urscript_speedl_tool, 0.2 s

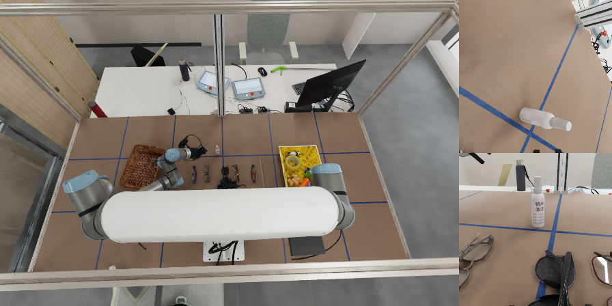R -16 1573 558, -20 44 88, 97 0 23, 72. L -165 1426 723, 56 70 43, 56 -71 42, 18. Camera 1585, 1 89 45, 100 -1 0

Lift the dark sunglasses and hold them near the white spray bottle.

speedl(in_tool([0.005, 0.004, -0.004, 0.00, 0.00, 0.00]), a=5) # right
rq_move(163) # right
speedl(in_tool([0.000, 0.000, 0.000, 0.00, 0.00, 0.00]), a=5) # left
rq_move(203) # left
